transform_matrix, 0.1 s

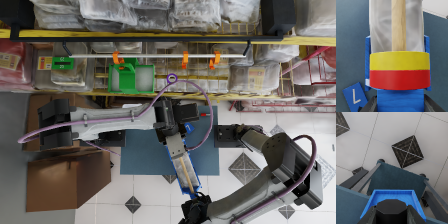R -272 -108 102, -25 -12 -96, -35 94 -3, 22. L -28 -19 109, -47 -17 -86, -36 93 1, 32. Camera 0 -4 775, 13 2 -99, 1 -100 -2
right matrix: -0.905 -0.346 -0.249 -0.272 -0.326 0.938 -0.119 -0.108 0.274 -0.027 -0.961 0.102; gripper: 0.022
left matrix: -0.807 -0.355 -0.472 -0.028 -0.311 0.935 -0.172 -0.019 0.502 0.008 -0.865 0.109; gripper: 0.032

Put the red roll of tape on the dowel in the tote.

right matrix: -0.912 -0.338 -0.233 -0.265 -0.323 0.941 -0.100 -0.103 0.253 -0.016 -0.967 0.101; gripper: 0.020
left matrix: -0.808 -0.354 -0.471 -0.028 -0.310 0.935 -0.171 -0.019 0.501 0.008 -0.865 0.109; gripper: 0.000
